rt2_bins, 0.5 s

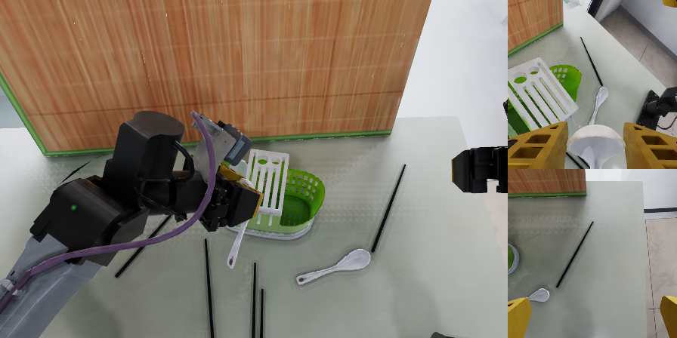R 275 -358 315, 49 -2 -87, -1 -100 1, 93. L 259 21 318, 23 -79 -56, -75 -51 41, 38. Camera 32 22 849, 44 -2 -90, -5 -100 -1

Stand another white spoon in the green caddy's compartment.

0 128 128 128 128 128 128 0 163 156 136 108 82 130 255
